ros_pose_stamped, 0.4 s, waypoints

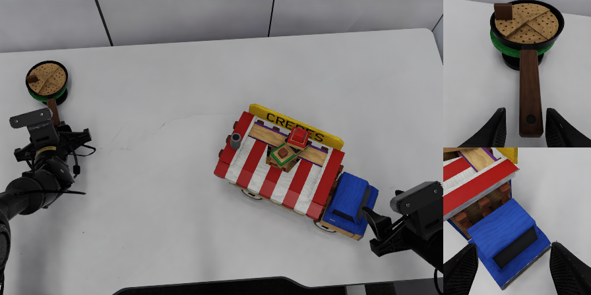R 226 -293 204, 69 28 -67, 38 -93 0, 56. L 470 308 65, 77 21 -60, 26 -97 0, 30. Camera 24 -13 940, 40 -2 -92, -6 -100 0
right_pose: {position: {x: 0.2263, y: -0.2927, z: 0.2044}, orientation: {x: -0.897, y: -0.175, z: -0.397, w: 0.078}}
right_gripper: {position: 0.0565}
left_pose: {position: {x: 0.4696, y: 0.3078, z: 0.0650}, orientation: {x: -0.887, y: -0.118, z: -0.443, w: 0.059}}
left_gripper: {position: 0.0302}

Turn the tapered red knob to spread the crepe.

right_pose: {position: {x: 0.2261, y: -0.2925, z: 0.2042}, orientation: {x: -0.897, y: -0.175, z: -0.397, w: 0.078}}
right_gripper: {position: 0.0568}
left_pose: {position: {x: 0.4364, y: 0.3002, z: 0.0875}, orientation: {x: -0.888, y: -0.118, z: -0.441, w: 0.060}}
left_gripper: {position: 0.0310}
